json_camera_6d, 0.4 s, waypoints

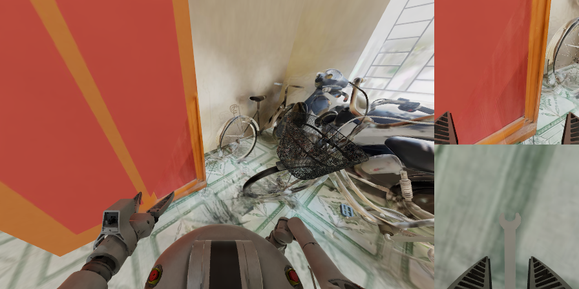R 311 671 737, 0 85 53, 82 31 -49, 41. L -242 201 486, -1 -21 98, 100 -1 1, 119. Base. Camera 978, 0 -84 -54
{"right": {"position": [0.311, 0.671, 0.737], "rotation": [0.577, -0.434, 0.691, 0.816, 0.312, -0.486], "gripper": 0.041}, "left": {"position": [-0.242, 0.201, 0.486], "rotation": [-0.005, -0.977, -0.213, 1.000, -0.007, 0.012], "gripper": 0.119}, "base": [0.000, 0.000, 0.000]}

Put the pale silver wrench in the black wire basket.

{"right": {"position": [0.312, 0.667, 0.740], "rotation": [0.575, -0.442, 0.688, 0.818, 0.312, -0.483], "gripper": 0.040}, "left": {"position": [-0.242, 0.201, 0.486], "rotation": [-0.005, -0.977, -0.212, 1.000, -0.008, 0.012], "gripper": 0.119}, "base": [0.000, 0.000, 0.000]}
